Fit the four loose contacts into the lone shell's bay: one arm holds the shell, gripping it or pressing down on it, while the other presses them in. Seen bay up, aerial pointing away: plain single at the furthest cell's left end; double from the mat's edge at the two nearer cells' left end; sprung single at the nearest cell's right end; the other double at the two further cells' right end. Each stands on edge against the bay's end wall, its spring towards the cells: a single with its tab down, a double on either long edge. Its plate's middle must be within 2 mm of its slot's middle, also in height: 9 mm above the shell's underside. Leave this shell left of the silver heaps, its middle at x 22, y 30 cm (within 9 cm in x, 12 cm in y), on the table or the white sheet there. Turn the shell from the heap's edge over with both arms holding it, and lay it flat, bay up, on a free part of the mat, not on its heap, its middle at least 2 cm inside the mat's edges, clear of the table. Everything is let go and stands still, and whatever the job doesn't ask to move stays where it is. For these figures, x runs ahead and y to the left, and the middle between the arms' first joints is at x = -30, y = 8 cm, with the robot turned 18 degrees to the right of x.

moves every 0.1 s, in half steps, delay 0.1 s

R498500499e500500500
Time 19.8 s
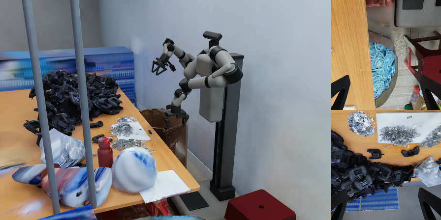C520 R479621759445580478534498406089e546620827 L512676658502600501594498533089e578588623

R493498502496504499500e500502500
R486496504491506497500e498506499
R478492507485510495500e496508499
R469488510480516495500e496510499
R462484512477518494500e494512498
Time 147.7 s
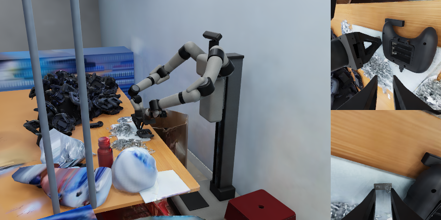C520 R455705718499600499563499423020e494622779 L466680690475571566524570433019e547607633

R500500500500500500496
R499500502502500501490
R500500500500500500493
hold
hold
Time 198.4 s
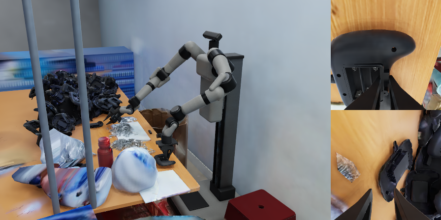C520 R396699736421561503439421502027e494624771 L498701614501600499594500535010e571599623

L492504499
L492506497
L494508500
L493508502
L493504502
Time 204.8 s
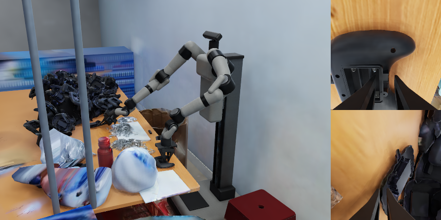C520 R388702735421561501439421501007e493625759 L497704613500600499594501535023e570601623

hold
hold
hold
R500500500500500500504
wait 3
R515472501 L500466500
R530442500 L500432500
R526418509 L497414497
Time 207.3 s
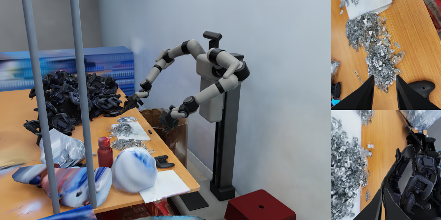C520 R431674719447553434447418477003e503599803 L489669640450576542582557495027e586585622

R554472481489466502500e513500522 L492476535513522528505
R558480480489464500500 L492476535513522528505
R561486479489464500500 L490476541513524528500
R558482480489466500500 L489476543513524528500
R554476481489466502500 L488476540513522528500
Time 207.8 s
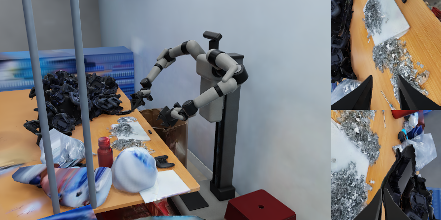C520 R447667711472545415457415469003e505598806 L487661649443556561562577487032e584589622

R552476480489466502500 L489476543513524528500
R552478478487466500500 L491476543515524529500
R559478472487464500500e496524499 L489476543515524529500
R536486481491478501500e499524502 L495490526509514516500
R535494485494482500500 L494490523507510515505e499542497
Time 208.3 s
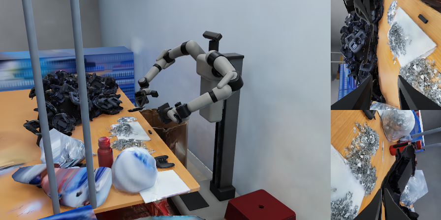C520 R459661707498535406468411467003e504600806 L485654659446534577538591486032e579597621

R544494484494478498500 L496486524508514518505e501550498
R539484480492478499500 L502492530512516515500
R517488487495486502500 L505504523506510506500
R514494490496490501500 L497496514504506508500
R519492490496488501500e500522500 L494490511503506510500e504540501
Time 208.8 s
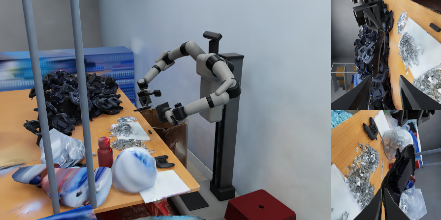C520 R467659704513532406473410466003e503603805 L484652664451523584526596489036e578606621

R520490490494488500500e501524503 L495488515505508510500e505550504
R522498493496490499500 L505504521507508505500
R519502494498492499500 L506508519506506502500
R516496491497492501500 L499496510502504505500
R513494492497492501500 L497492508502504507500e504540506
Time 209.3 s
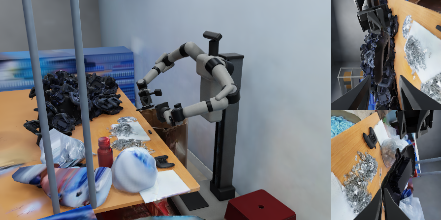C520 R471658702521529406475409467003e503606804 L483651667454518587520598491036e578613621

R511494493497494501500 L497492508502504507500e506548508
R509494493497494501500 L504504514506504502500
R508496494e503516503 L505508515504504499500
R504496495e503516503 L499500504
R509502499 Le502516505
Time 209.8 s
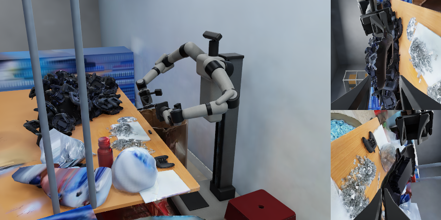C520 R472656701524528407478408467003e503608804 L483649668455514588516598492036e579620622

R506504502 Le502516505
R504502501 L501502504
R504502501 L504504506
hold
hold
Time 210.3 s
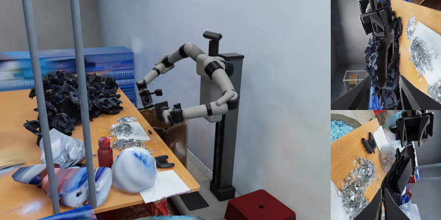C520 R472657701525527407478408467003e503609804 L483649668455515588515598491036e579621623

hold
hold
hold
hold
hold
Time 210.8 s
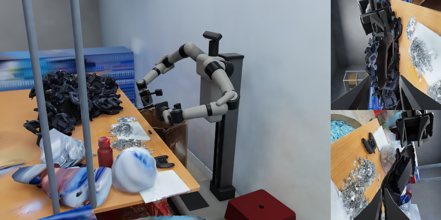C520 R473657701525527407478408467003e503609804 L483649668455515588515598491036e579621623

L488494515492498499500
L478490526485496499500
L485490518487498500500
L488496510494498500500
L486506514e496514505
L488506521e494518506
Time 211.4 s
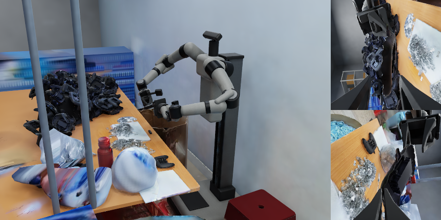C520 R473657701525527407478408467003e503609804 L480648673454521586516598485036e578620622

L491500514
L492504510
L492506510
L493504513
L494504511
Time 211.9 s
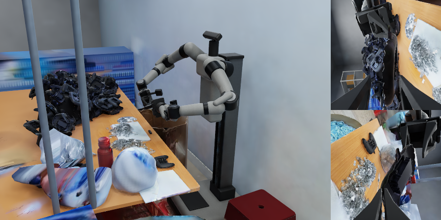C520 R473657701525527407478408467003e503609804 L478648676454520586515598485036e577623624

L494506511
L494506511
L494504511
L495504507
L497504503
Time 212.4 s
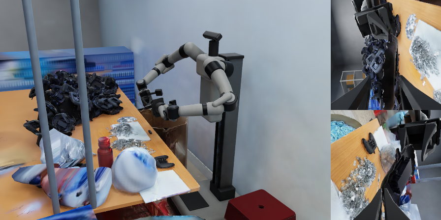C520 R473657701525527407478408467003e503609804 L477649678454520587516598486036e576624624

L497504501
L498504499
L498504499
L498504499
L498504499
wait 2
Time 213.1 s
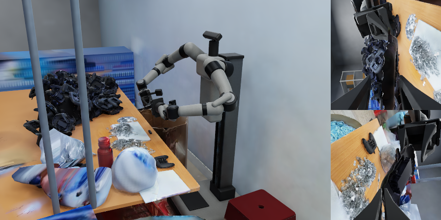C520 R473657701525527407478408467003e503609804 L476649679454520586516598485036e576624624

L500500500498500499473
L500500500498500499473
L501500498500500500485
R500500500500500500504 L500498500500500500494
L500498500500500500494
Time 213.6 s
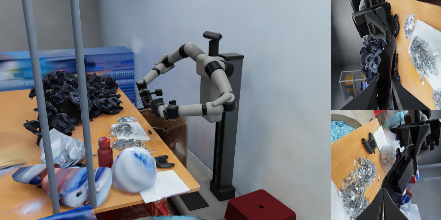C520 R473657701525527407478408467001e503609804 L476649679454521586516597484015e576624624

L501498498500500500494
L501498498499500502504
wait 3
R500498500500500500514
R500500500500500500514
R500500500500500500510
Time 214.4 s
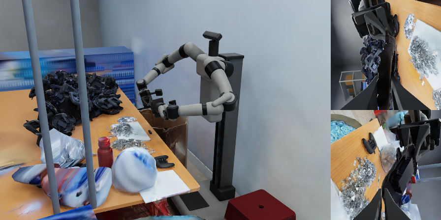C520 R473657701525527407478408467008e503609804 L477649679454521586516598484015e576624624

hold
hold
hold
R500500500500500500514
R500500500500500500514
R500500500500500500509
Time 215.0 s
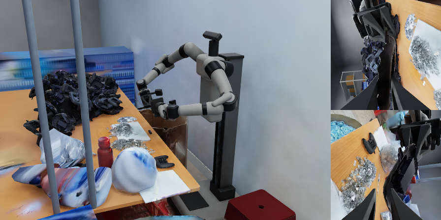C520 R473657701525527407478408467021e503609804 L476649679454521586515598484015e576624624

hold
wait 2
R498502495
R495502490
R496502488
R494504487
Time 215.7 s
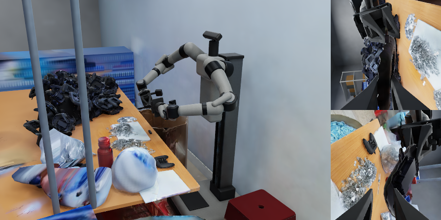C520 R473657700525528407478408467026e503609804 L476649679454521586515598484015e576624624

R494504487
R494504487
R495502490
R496500494
R498500495
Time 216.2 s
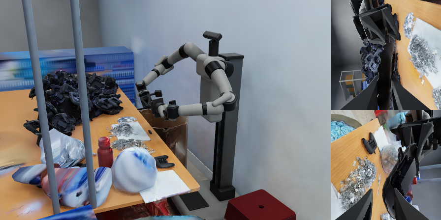C520 R472658698525528407478408467026e502610802 L476649678454522586516597483015e576624624

R497500497
R497500497
R497500497
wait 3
R501500498500500500495
R500500500500500500495
R500500500500500500490
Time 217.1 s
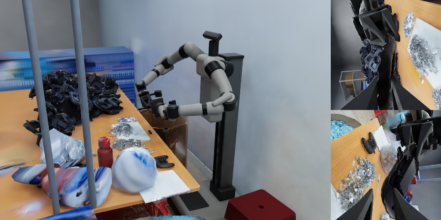C520 R472658698525527407478408467024e502611802 L476650678454522586516597483015e576624624

R500502500500500500490
R502502501500500500491
R499504502500500500493
R499502502500500500495
R501504503500500500495
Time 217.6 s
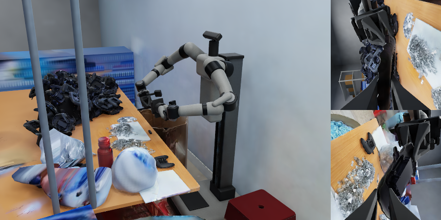C520 R472657697525527407478408468014e502611802 L476650678454522586516597483015e576624624

R501504503500500500505
hold
hold
hold
R501502503506500483500 L497498501506500483500
R506500502512502466500 L496500501511502468500
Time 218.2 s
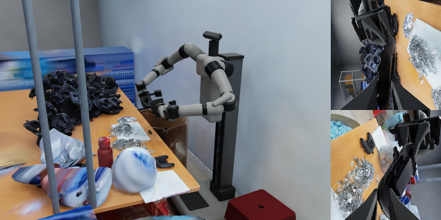C520 R472657698526526407476409467014e502611802 L476650678454522586518597485015e576623624

R506500500515502463500 L491496495511502464500
R504494499513500464500 L487492493510502465500
R504494501513500464500 L487494495510502465500
R506498500513500462500 L489496496509502463500
R506496500513498462500 L489496496509500463500
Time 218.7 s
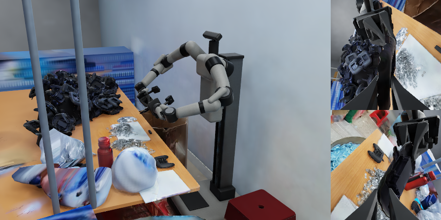C520 R473657699534526410446427458014e500607800 L476651678463525590551586496015e570616624

R504494499513498462500 L487496495508500465500
R506494500513498462500 L489498496510500465500
R507496498513500462500 L489502494509500463500
R507496498513500462500 L489502494509500463500
R507494498513498462500 L491502495509500463500
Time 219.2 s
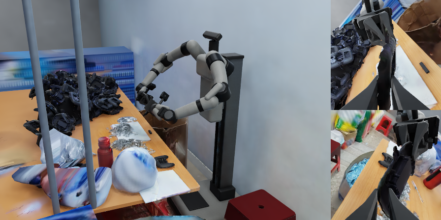C520 R474656699543523412425455452014e500605798 L475652678472526593577563505015e566611624

R508492501513496462500 L493502495511500464500
R508494501514498460500 L495504496509500463500
R509494499514498460500 L495504496509500463500
R511492500514496460500 L496504494509500463500
R509490499512496460500 L495504496512500462500
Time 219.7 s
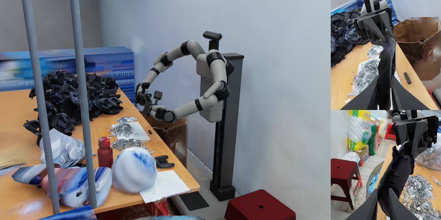C520 R474655699550517415415489448014e500604798 L474653678480523595594532512015e564610625

R509490499512496460500 L496504494512500462500
R509490499512496462500 L498504495509500463500
R508490496512496462500 L498504493509500463500
R508488494512496462500 L498504493510500461500
R508488494512496460500 L498504493510500461500
